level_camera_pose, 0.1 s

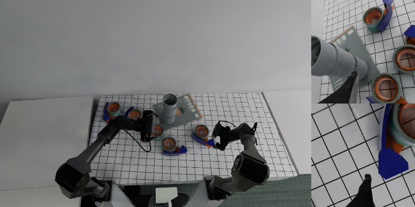R 353 966 340, -29 95 14, 45 0 89, 72. L 0 813 362, 71 66 24, -9 43 -90, 97. Camera 1066, 0 85 52, 100 0 0
R588741335471595514545500589072 L500703341571566524491543410097

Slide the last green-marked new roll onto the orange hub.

R588732335471595514545501589072 L500703341571566524491543410098
